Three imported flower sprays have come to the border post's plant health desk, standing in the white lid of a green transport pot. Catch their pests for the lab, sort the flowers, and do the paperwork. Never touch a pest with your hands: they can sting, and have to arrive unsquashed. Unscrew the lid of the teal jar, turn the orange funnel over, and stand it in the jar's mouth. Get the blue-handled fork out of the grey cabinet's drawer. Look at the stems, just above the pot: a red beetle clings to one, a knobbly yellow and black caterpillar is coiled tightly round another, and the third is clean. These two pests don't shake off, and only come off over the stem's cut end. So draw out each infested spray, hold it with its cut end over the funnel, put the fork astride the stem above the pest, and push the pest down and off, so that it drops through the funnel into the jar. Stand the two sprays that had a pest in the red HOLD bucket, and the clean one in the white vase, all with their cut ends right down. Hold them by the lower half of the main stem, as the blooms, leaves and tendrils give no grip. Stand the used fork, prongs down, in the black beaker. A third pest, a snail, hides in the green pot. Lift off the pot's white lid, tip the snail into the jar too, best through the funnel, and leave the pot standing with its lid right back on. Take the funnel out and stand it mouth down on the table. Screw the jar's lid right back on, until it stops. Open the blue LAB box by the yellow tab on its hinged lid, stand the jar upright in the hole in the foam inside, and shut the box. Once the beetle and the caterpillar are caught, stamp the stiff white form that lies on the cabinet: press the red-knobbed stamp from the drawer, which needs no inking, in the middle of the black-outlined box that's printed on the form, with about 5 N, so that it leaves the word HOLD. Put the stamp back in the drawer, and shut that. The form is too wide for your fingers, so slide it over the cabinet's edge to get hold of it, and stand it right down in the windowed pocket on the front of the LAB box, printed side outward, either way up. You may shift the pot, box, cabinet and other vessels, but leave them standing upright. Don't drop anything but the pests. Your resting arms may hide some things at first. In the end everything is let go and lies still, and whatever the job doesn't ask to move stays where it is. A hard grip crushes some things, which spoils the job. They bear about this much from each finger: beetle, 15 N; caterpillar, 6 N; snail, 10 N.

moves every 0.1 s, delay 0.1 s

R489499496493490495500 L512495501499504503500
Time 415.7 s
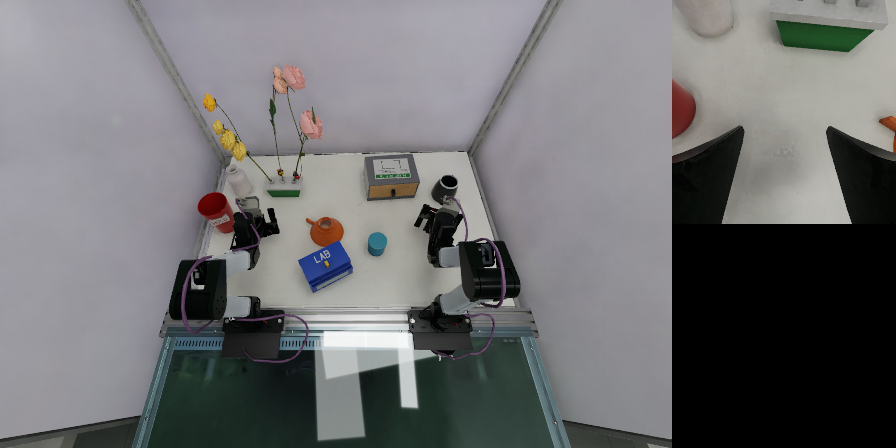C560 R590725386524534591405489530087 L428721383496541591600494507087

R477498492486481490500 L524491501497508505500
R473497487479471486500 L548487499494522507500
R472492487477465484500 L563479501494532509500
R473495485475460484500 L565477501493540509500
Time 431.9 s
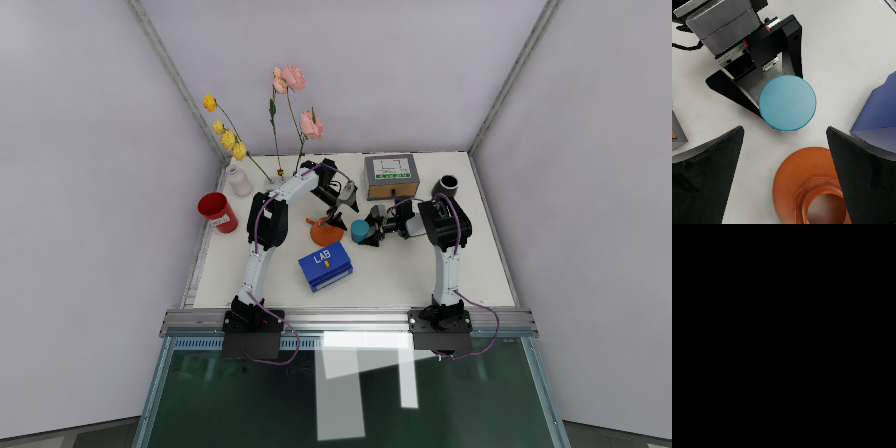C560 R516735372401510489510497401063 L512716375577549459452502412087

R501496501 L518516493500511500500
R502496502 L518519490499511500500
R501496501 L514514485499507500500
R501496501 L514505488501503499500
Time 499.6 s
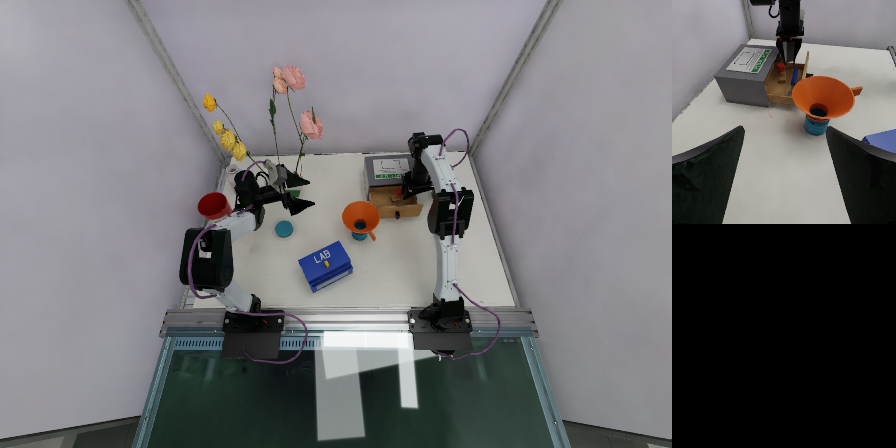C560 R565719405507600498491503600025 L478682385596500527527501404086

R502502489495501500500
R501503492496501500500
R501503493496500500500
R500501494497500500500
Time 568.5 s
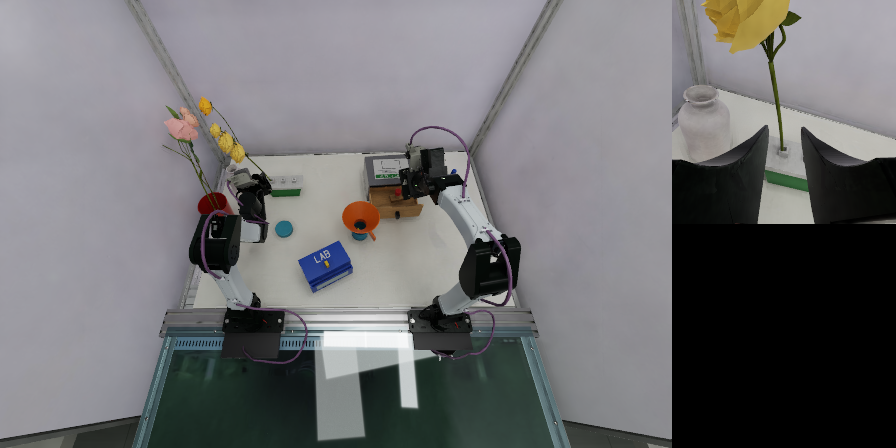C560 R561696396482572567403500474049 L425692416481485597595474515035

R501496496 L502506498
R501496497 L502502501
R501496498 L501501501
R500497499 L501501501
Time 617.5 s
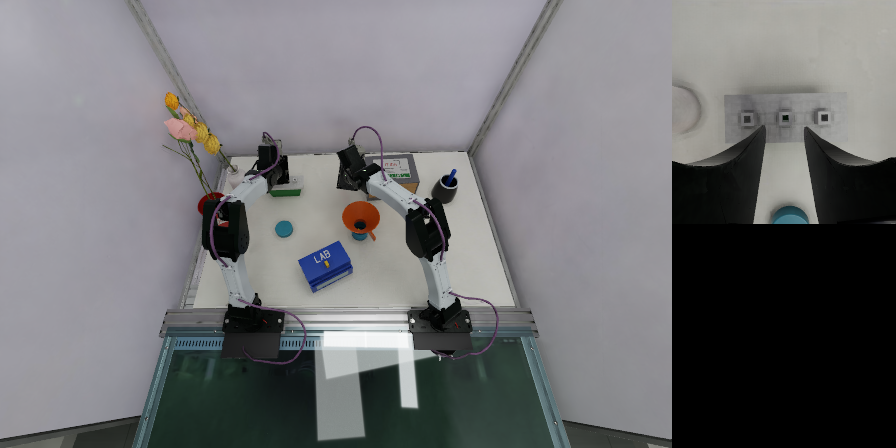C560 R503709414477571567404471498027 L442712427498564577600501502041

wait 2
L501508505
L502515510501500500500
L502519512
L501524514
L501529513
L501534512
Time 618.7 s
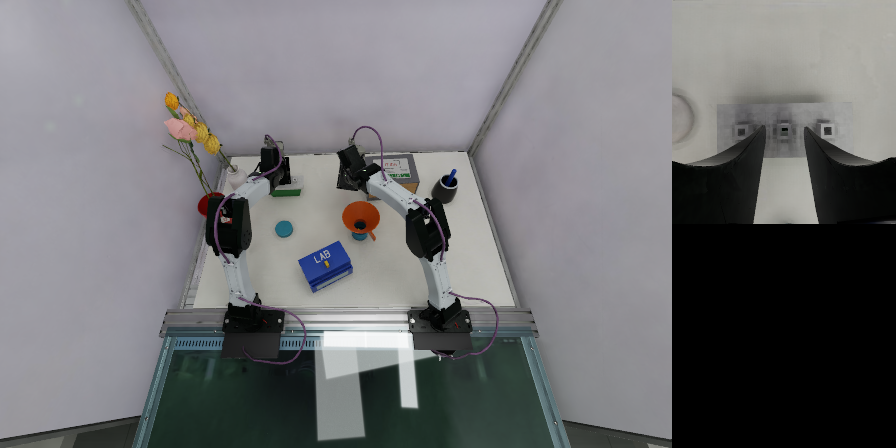C560 R503709414477571566404471498027 L442717431498563578600500502041

L501518506500500500467
L501516506500500500467
L501517505499500500478
L500518504499500500493
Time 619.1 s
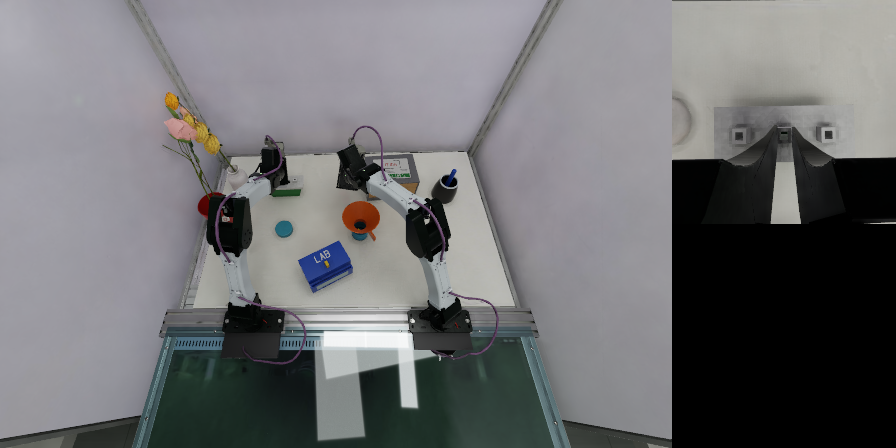C560 R503708415477571567404471498027 L442718432498562578600500502016

L500518504499500500493
L501518504499500500493
L507518496497500500490
L513518489495499499490
L518519486495498499490
L524518484495499499490
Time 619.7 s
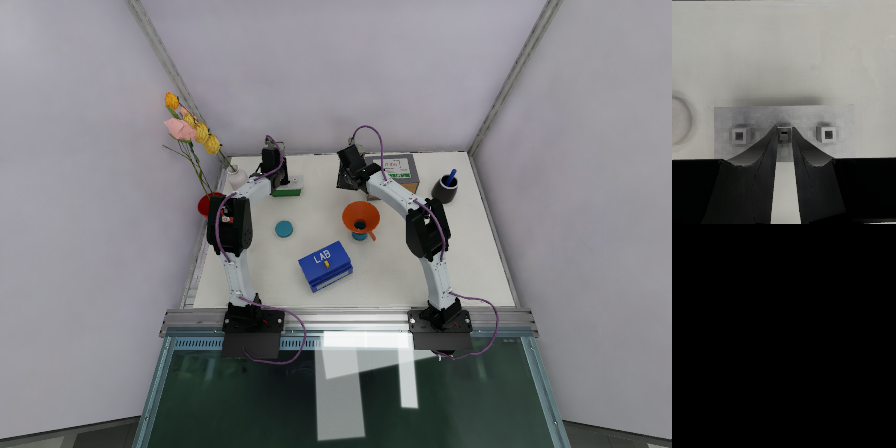C560 R503708415477571567404471498027 L442718431496562579600501504016

L530519481495500499490
L533519480495501498490
L533519480495501498490
L531518481495501498490
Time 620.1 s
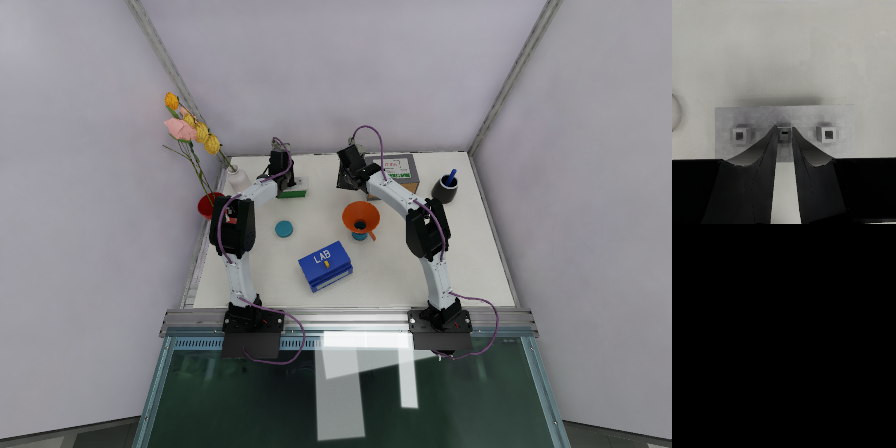C560 R503708415477571567404471498027 L449718429494561579600503505016

L529518481494501498490
L529518481494500498490
L529518480494500498490
L529518479494500498490
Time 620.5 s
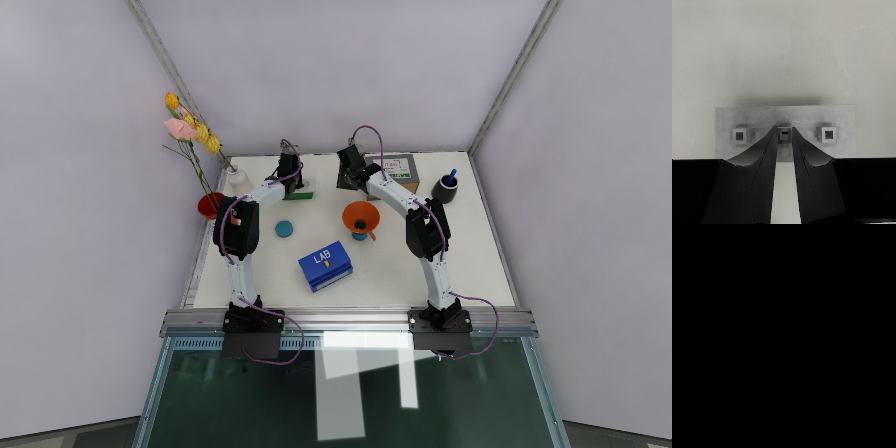C560 R503708415477571567404471498027 L456718427495561579600503504016

L529518479494500498490
L528518479494500498490
L529511483496500497490
L531505487497500496490
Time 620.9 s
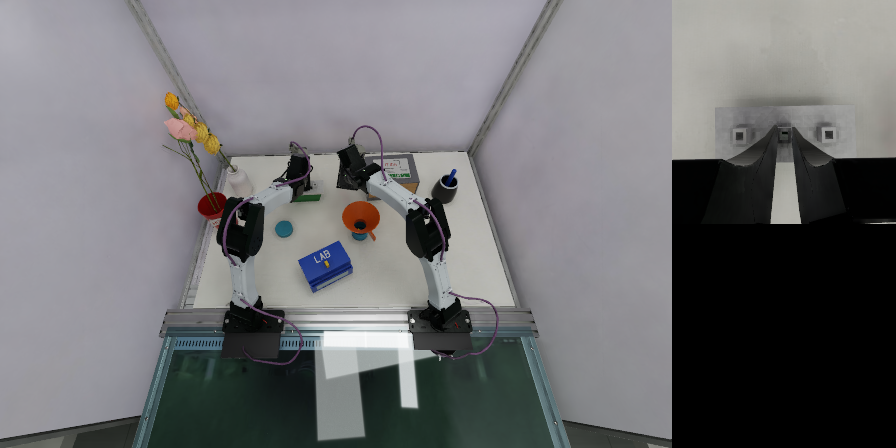C560 R503708415477571567404471498027 L464718424495561579600503504016

L523505490497500496490
L516505493497500496490
L510505495497500497490
L507505496497500497490
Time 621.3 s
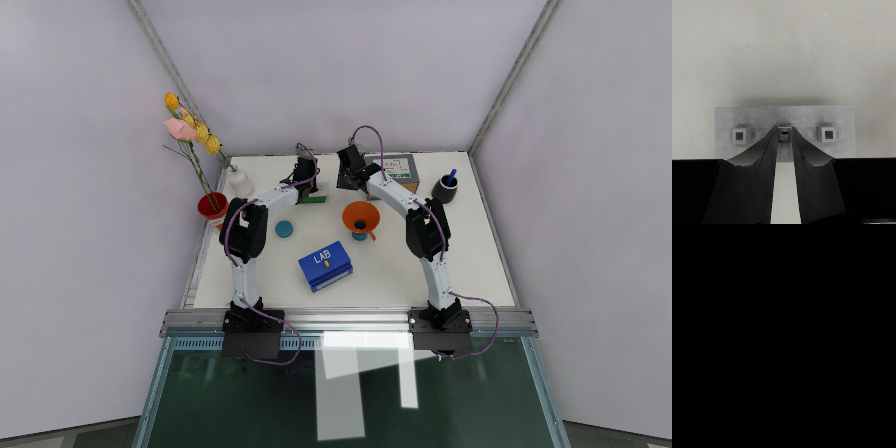C560 R503708415477571567404471498027 L469718422496561579600502503016

L505508496496500498490
L502511495496501498490
L502511495496501498490
L502511495496501498490
L503511495496501498490
L504510494496501498490
L503510494496501499490
L503510495496501499490
L502510495496501499490
L502510495496501499490
L502510495496501499490
L502510495496501499490
L502510495496501499490
L502510495496501499490
L502510495496501499490
L502510495496501499490
L506516493493501497514
L510522491490502495500
L510521491491502495516
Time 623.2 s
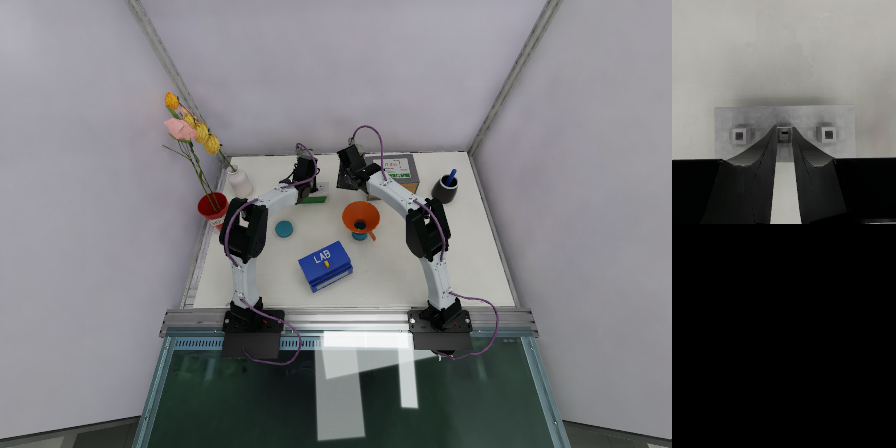C560 R503708415477571567404471498027 L470719421498563577600500503022

L505512499496500498505
L502510501
L500511502
L496511508501498502500
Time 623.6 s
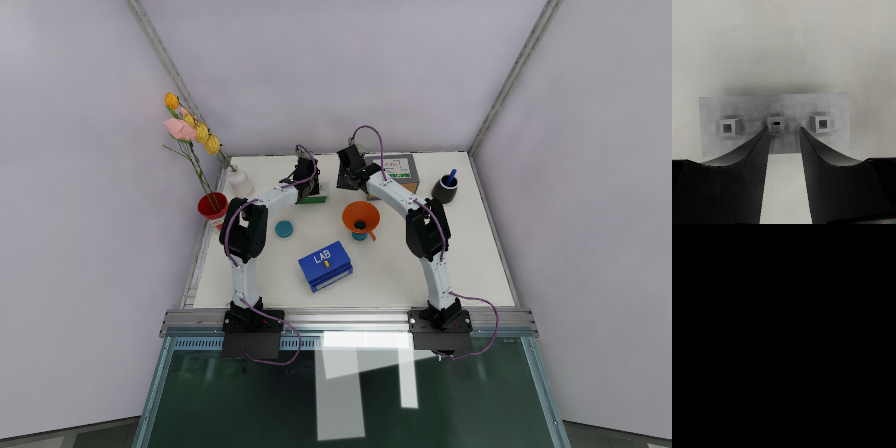C560 R503708415477571567404471498027 L471720419501566575600497502032

L493512513503495502500
L493512513503496502500
L495511512503496502500
L496511512503497502500
L496512512503497502500
L495506510503498504500
L493501508504499505500
L493501508504499505500
L494501508504499505500
L494501508504499505500
L494501508504499505500
L494502508504499505500
L494501508504499505500
L494501508504499505500
L494501508504499505500
L494501508504499505500
L494501508504499504500
L494501508503499504500
L495501507503498503500
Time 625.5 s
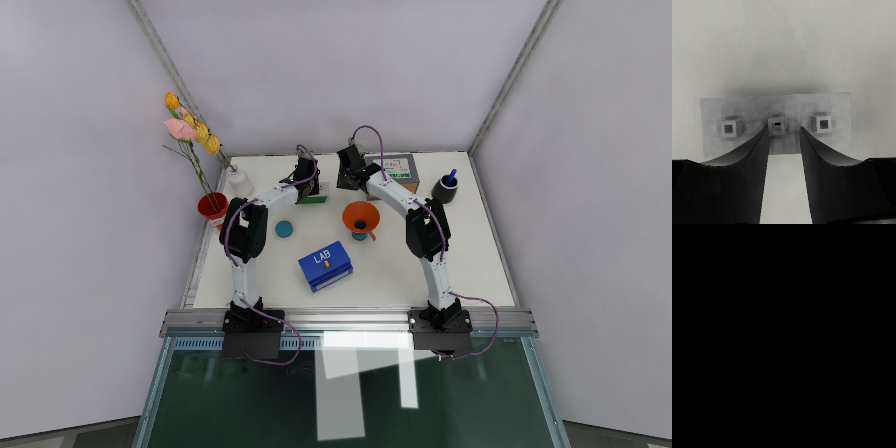C560 R503708415477571567404471498027 L471720419500566575600498501032

L495501507503498503500
L495501507503498502500
L495501507503497502500
L495501507503497502500
L495501507503497502500
L496501507503497502500
L496501507503497502500
L496501507503497502500
L496501507503498502500
L494506513504496502500
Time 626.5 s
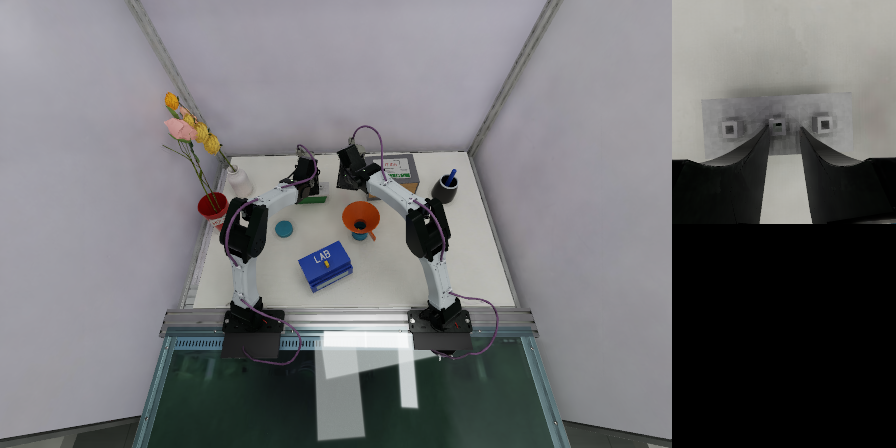C560 R503708415477571567404471498027 L471720419500566575600499501032

L493511518505495502500
L494511516505495502500
L494511511502496502500
L494511505500497502500
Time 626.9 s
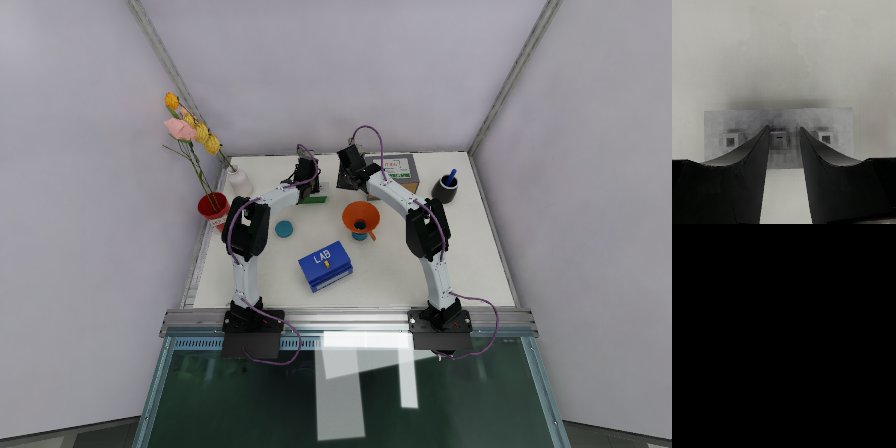C560 R503708415477571567404471498027 L470720423498561579600499504032

L494511502498498502500
L496507496497500501500
L497502491495501501500
L497502491495501501500
L497502491495501501500
L497503491495501501500
L497503491495501501500
L496502491495501501500
L496502491495501501500
L496502491495501501500
L496502491495501501500
L496502491495501501500
L496502491495501501500
L496502491495501501500
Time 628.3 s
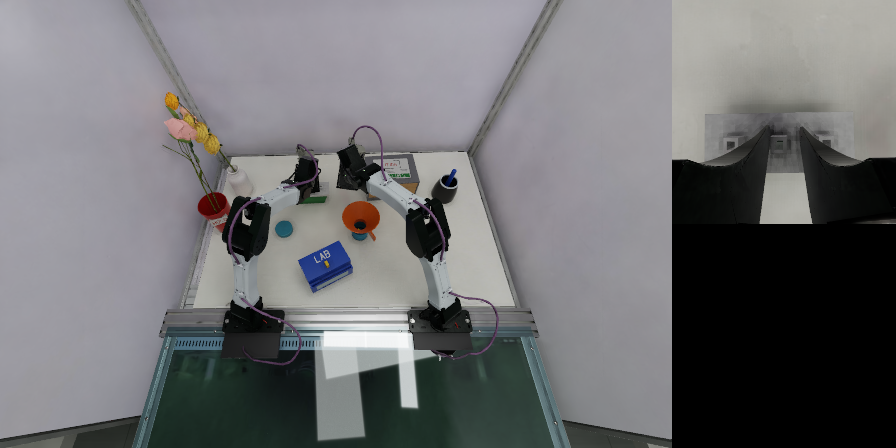C560 R503708415477571567404471498027 L470720424497561579600500504032

L496502492496500501500
L496502495497500501500
L497502497
L498502499
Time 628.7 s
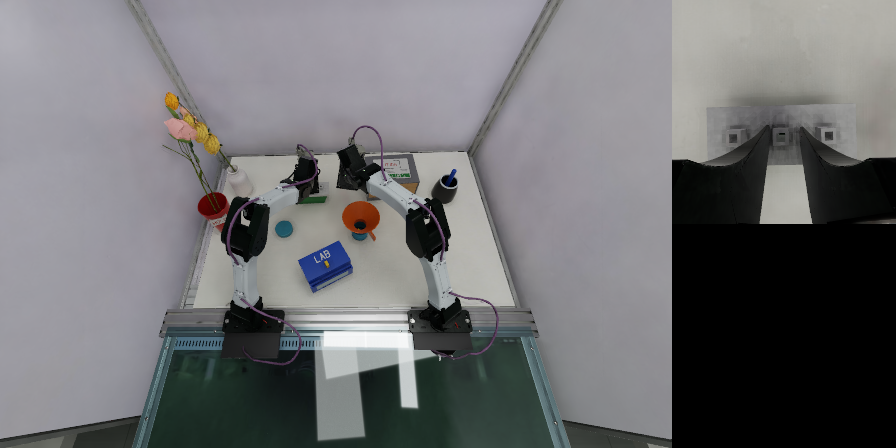C560 R503708415477571567404471498027 L470720422497563577600501503032

L498502499
L498502499
L498502499
L498502499
L498502499
L498502499
L498502499
L498502499
L498502499
L498501499499499500476
L499502499499500500476
L500502500500500500483
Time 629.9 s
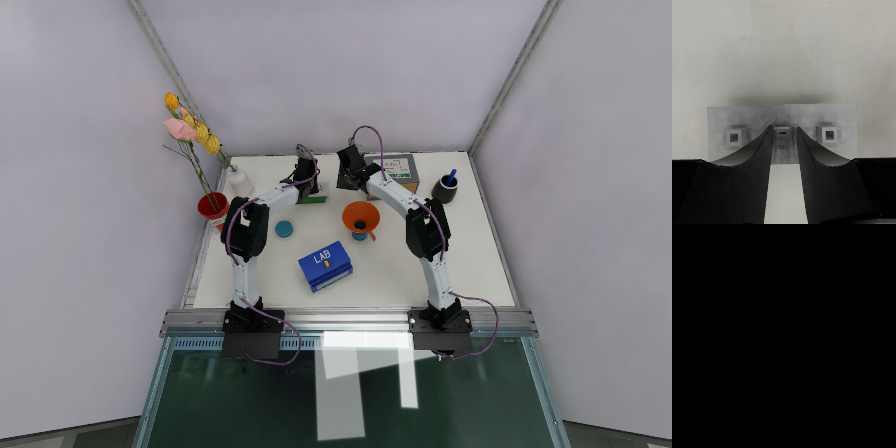C560 R503708415477571567404471498027 L469720422498564577600500503021

L501501500500500500493
L501502500500500500493
L501502500500500500493
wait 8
L499492503501497500490
L497482505502495499490
L497474505502495499490
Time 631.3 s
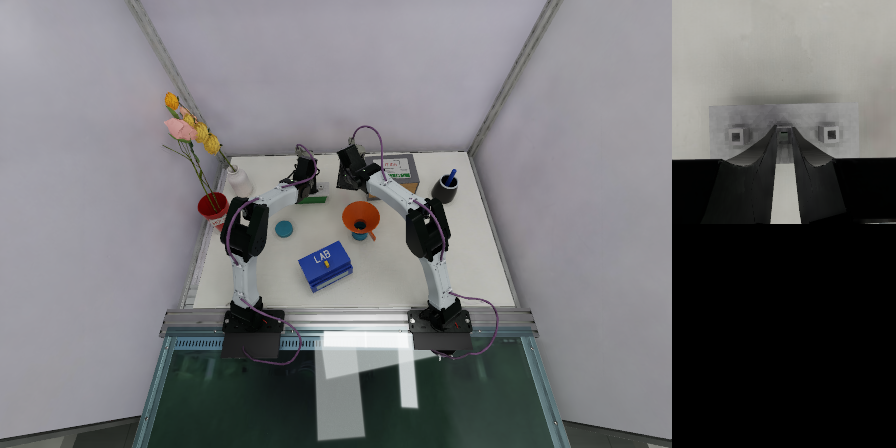C560 R503708415477571567404471498027 L469720421497564577600501503016

L498465506503495499490
L499457508505496499490
L500448510507497499490
R489504504503500501500 L505442514508497499490
